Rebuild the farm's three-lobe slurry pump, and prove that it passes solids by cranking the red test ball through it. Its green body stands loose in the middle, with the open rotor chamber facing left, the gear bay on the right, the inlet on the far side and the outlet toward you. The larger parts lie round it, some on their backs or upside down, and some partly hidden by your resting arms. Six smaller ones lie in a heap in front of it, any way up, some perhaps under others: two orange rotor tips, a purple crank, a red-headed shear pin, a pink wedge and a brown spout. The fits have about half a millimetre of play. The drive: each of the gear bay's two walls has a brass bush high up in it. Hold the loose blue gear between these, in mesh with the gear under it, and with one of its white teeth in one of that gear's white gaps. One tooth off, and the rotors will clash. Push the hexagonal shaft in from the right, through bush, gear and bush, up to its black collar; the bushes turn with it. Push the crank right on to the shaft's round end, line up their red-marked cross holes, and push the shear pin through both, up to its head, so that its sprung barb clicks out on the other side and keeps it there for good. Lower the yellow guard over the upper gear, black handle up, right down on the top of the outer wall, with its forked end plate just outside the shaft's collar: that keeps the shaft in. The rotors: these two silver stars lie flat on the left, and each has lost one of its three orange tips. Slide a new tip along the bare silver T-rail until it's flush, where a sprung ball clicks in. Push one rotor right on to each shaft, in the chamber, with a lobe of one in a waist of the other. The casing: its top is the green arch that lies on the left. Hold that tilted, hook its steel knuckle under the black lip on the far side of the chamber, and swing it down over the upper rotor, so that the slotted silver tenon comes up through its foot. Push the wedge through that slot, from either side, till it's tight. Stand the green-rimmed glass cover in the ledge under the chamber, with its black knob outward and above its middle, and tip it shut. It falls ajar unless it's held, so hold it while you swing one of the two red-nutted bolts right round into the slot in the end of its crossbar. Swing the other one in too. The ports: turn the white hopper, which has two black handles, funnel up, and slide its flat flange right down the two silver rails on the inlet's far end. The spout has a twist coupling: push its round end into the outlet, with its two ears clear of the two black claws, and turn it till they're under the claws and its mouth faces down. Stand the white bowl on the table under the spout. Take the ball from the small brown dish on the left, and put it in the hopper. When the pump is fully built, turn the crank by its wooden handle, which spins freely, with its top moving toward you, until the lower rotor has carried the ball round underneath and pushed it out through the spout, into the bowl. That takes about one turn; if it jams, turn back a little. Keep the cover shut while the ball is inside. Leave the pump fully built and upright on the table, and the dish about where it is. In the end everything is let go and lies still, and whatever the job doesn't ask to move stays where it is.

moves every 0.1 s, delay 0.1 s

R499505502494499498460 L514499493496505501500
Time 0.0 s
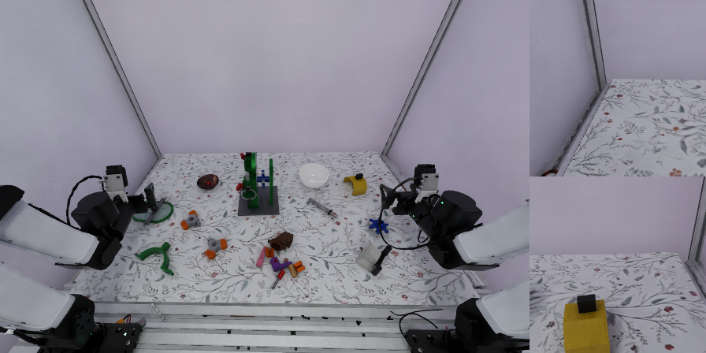C542 R602612360498513599600501502095 L393610361481511597598508518095

R498511504488497496460 L528498487492510501500
R497511505486497496473 L532496484491511501500
R496504505486496495495 L536496481489513502500
R495505502484495494500 L537507480484514503500
R496507499484495494500 L534515481482513504500
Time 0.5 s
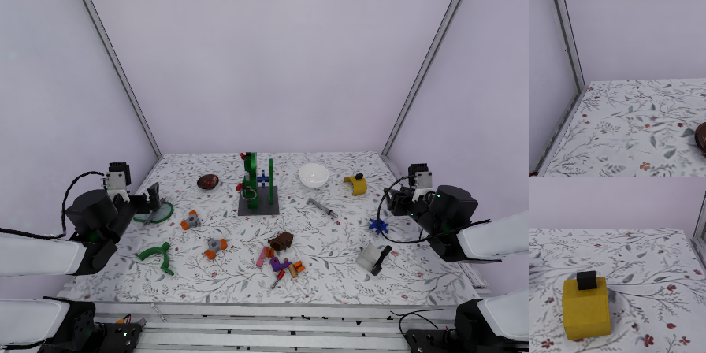C542 R601617361496529596600498505052 L404606356493517598599509506095

R495507494483494494500 L537512481482514504500
R494508489481493494500 L538508482482514504500
R494505488482493495500 L535503485485513504500
R494502484482492496500 L536500483485513503500
R493504479481492496500 L535501481485513503500
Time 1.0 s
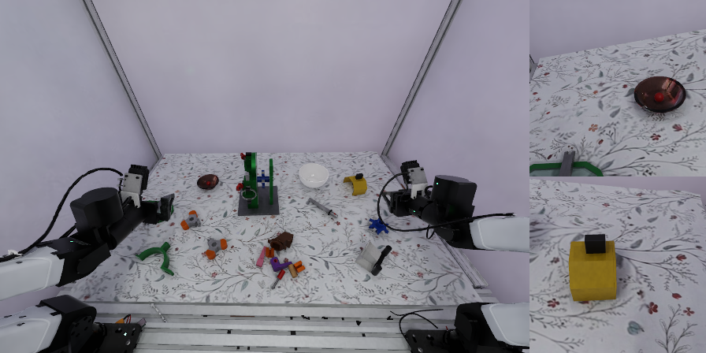C542 R600619358492548587599494512052 L419607349510534594598513484095

R493505478482492496500 L532501482486512503500
R493506476482492496500 L534497481486512502500
R492508476481492497500 L535497481486512501500
R492507478483492497500 L533495482487511501500
R492508477483492498500 L535495481487512501500
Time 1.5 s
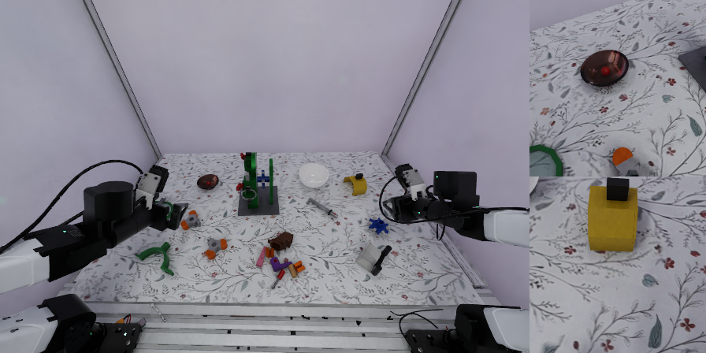C542 R598623351489566574598494520052 L431607343523548584593513467095

R492508476483491498500 L536497480486512501500
R492507479485491498500 L533497482487511501500
R491506477484491498500 L536496480487512500500
R490507475483490499500 L536495480486513500500
R489506476484490499500 L534495482487512500500
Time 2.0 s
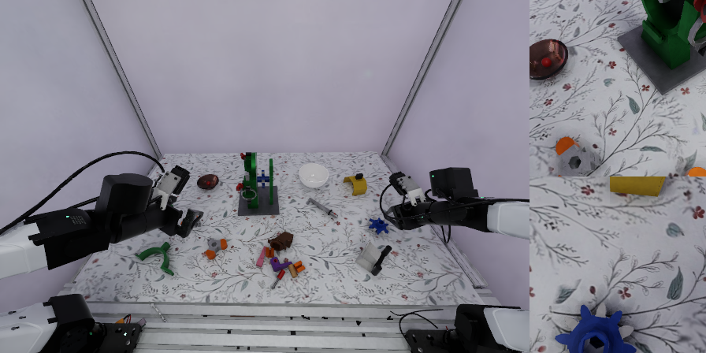C542 R596628343486580558596496528052 L445607336535561571586509450095

R490504482488492500500 L537494480487513500500
R492502489492494500500 L538494478486513501500
R494499494496496501500 L536494480487512500500
R494497499498497501500 L537493480487513500500
R494495501500497501500 L537493478486513500500
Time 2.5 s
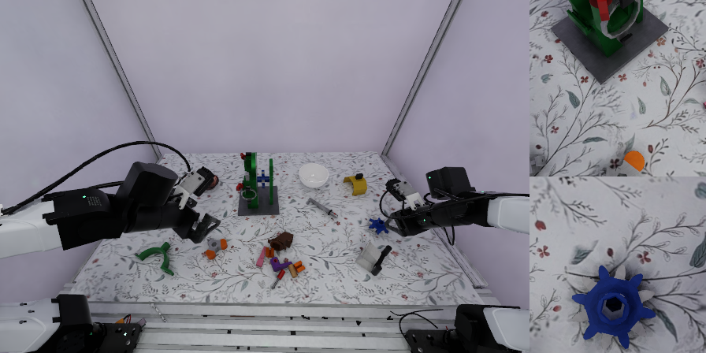C542 R595630337484587547594499533052 L461606328545572553575501434095

R495495502 L535493479487512500500
R496495502 L538492477487513500500
R497497502 L535493478487513500500
R498499501 L534493479487512500500
L524494484490509500500
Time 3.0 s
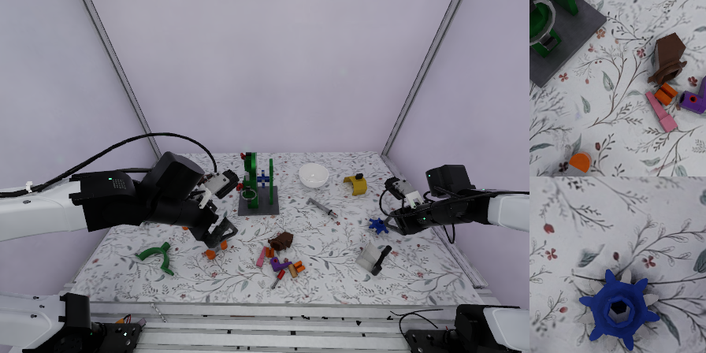C542 R594629338482586547593500535052 L473605322550579536564494424095

L520494485491507500500
L517494487492507500500
L518493488493507499500
L517493489493506499500
L514494490494505499500
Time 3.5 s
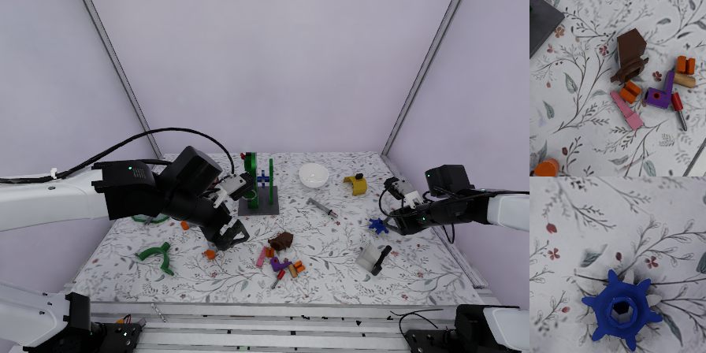C542 R594629338482586547593500536052 L481604318552583523557487419095

L514493491495505499500
L513493492495505499500
L512493492495505499500
L512493492496504499500
L510493493497504499500
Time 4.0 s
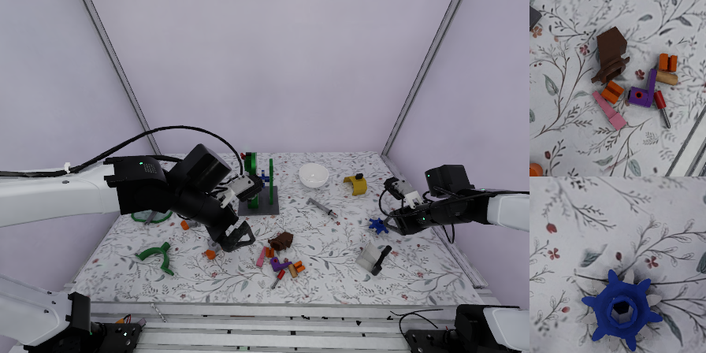C542 R594629338482586547593500536052 L484604316552584517554483418095

L508494494497503499500
L505494496498502499500
L504494497
L504494498
L504493498
